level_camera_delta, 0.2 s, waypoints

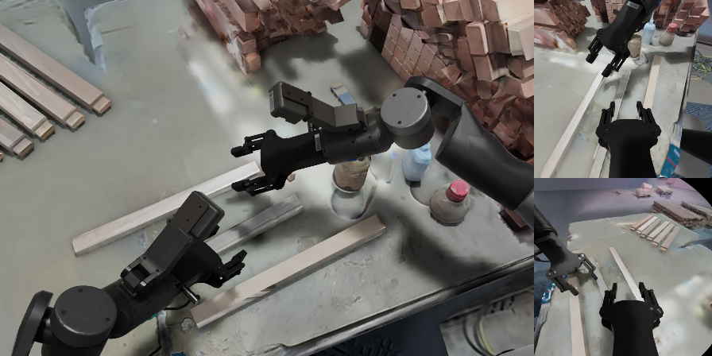R -41 643 375, -89 45 -2, -4 -5 100, 51. L -61 670 262, 51 61 61, 73 7 -68, 50. Camera 766, 0 87 49, 100 0 0

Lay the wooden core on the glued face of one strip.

R488509503500494495499 L514505497499506500499
